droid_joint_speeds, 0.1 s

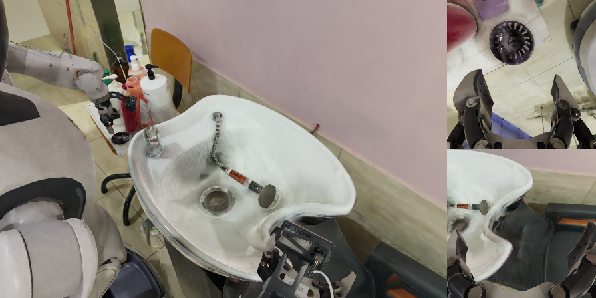R joints -120 -45 161 -121 2 -27 67, 352 -453 454, 90 35 -27, 36 -93 -2, 126. L joints 95 -8 -64 -99 22 -15 -55, 301 487 108, 9 -1 -100, -48 -88 -4, 79. Camera 90 -564 945, 42 57 -71, 81 -59 0

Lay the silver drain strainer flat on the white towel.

[0.00, 0.00, 0.00, 0.00, 0.00, 0.00, 0.00, 0.00, 0.20, 0.76, 0.11, -0.40, -0.53, 0.22, 0.47, 0.37]
